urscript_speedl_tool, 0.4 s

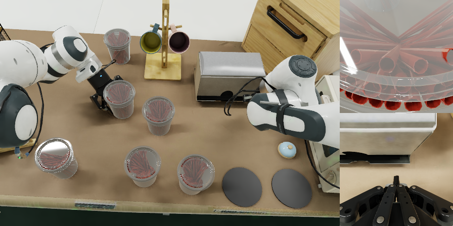R 344 787 533, 0 95 30, 100 0 1, 0. L -165 849 552, 55 70 -45, -63 0 -78, 88. Camera 857, 3 85 53, 100 -4 0

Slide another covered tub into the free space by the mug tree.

speedl(in_tool([0.000, 0.000, 0.000, 0.00, 0.00, 0.00]), a=5) # right
rq_move(255) # right
speedl(in_tool([0.000, -0.001, -0.001, -0.01, 0.00, 0.00]), a=5) # left
rq_move(116) # left
